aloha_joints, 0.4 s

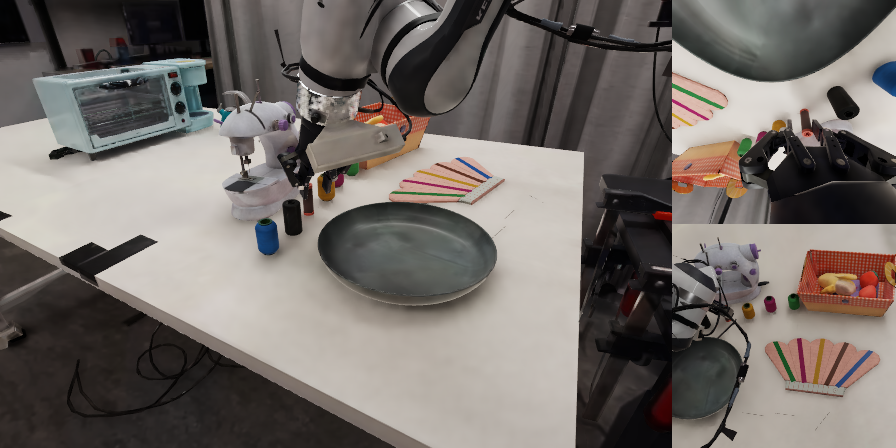R joints 9 42 -10 -110 -45 165 84, 671 -24 53, 30 -29 -91, 64 77 -3, 40. Camera 390 518 320, 36 -80 -49, -92 -39 -3
[0.150, 0.732, -0.181, -1.921, -0.790, 2.879, 1.468, 0.46]

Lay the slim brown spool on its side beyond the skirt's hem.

[0.153, 0.774, -0.191, -1.884, -0.794, 2.916, 1.488, 0.45]
